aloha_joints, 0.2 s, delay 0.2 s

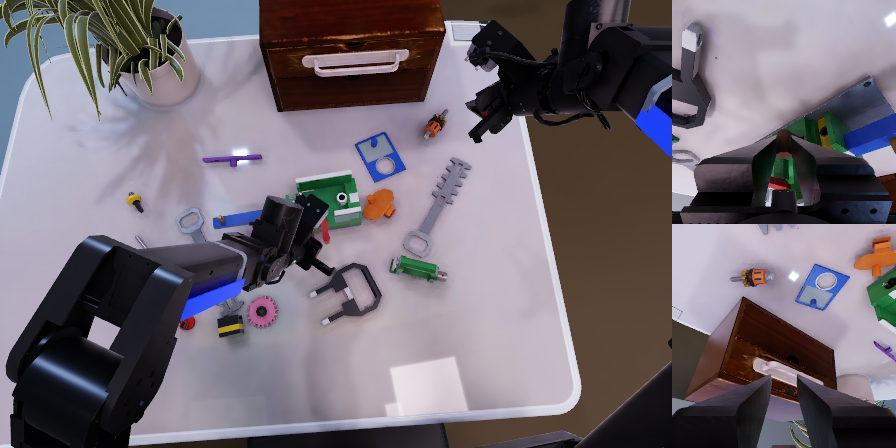R joints -12 115 94 -31 -23 -40, 524 -305 269, 54 28 -79, -56 83 -8, 22. L joints -32 136 73 10 6 11, 405 0 52, 36 -34 -87, 70 72 1, 15. Camera 206 -40 759, 30 -3 -95, -16 -99 -2
[-0.564, 2.375, 1.274, 0.167, 0.099, 0.200, 0.16, -0.211, 2.005, 1.645, -0.546, -0.405, -0.702, 0.25]

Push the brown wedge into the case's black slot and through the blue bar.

[-0.554, 2.376, 1.296, 0.206, 0.076, 0.205, 0.00, -0.211, 2.005, 1.645, -0.546, -0.405, -0.702, 0.25]
